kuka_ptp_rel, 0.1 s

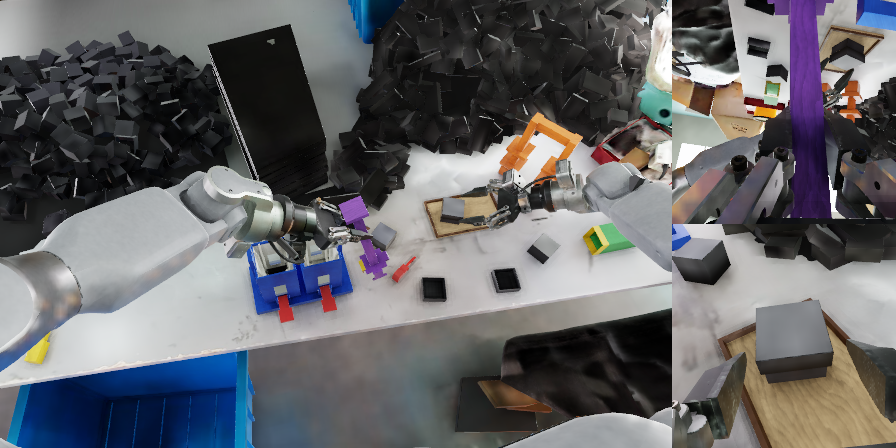R joints -2 24 -58 54 64 17 -59, 555 -379 41, 41 73 -54, 87 -49 0, 68. L joints 123 70 -69 -88 80 4 -41, 478 -103 217, -7 -80 -59, 99 0 -13, 18. Camera 119 69 941, 47 -15 -87, -30 -95 0

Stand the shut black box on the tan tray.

R: PTP_REL {A1 0.15, A2 -0.26, A3 0.06, A4 0.06, A5 0.03, A6 -0.12, A7 -0.14}
R: GRIP(68.1)
L: GRIP(3.3)
